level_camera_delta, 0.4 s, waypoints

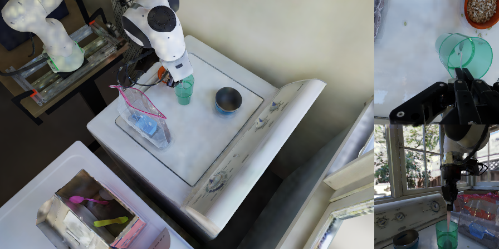R -29 776 577, 9 98 20, 34 -22 91, 2. Camera 984, 0 89 45, 100 0 0

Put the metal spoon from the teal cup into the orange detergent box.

R494351485497496500498
